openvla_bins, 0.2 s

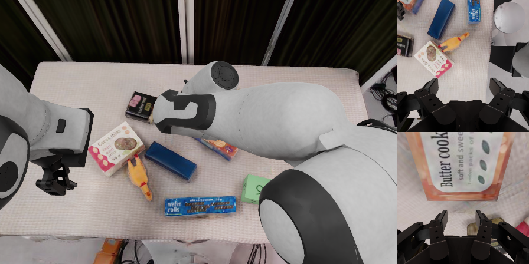R -60 -84 901, -36 12 92, -58 74 -33, 48. L -250 62 558, 1 38 92, -2 92 -38, 85. Camera 852, 2 -38 -93

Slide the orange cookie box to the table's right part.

133 136 131 128 129 128 144 128 128 128 128 128 128 255
